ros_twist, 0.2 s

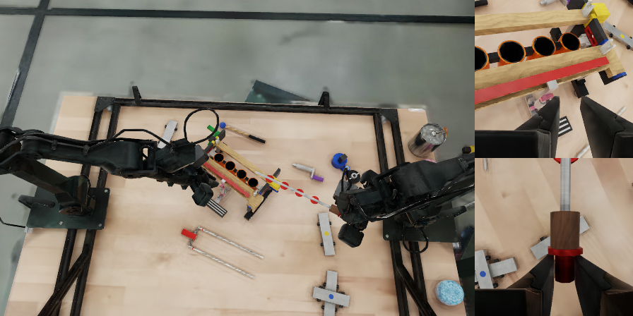R -43 -242 201, 8 23 -97, 90 -43 -3, 13. L 43 88 160, 9 -71 -70, -81 -46 36, 15. Camera -305 29 1070, 42 0 -91, 3 -100 2

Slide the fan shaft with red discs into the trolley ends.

right_twist: {linear: {x: -0.180, y: -0.069, z: -0.125}, angular: {x: -0.03, y: -0.01, z: -0.46}}
right_gripper: {position: 0.000}
left_twist: {linear: {x: 0.000, y: 0.000, z: 0.000}, angular: {x: 0.00, y: 0.00, z: 0.00}}
left_gripper: {position: 0.014}
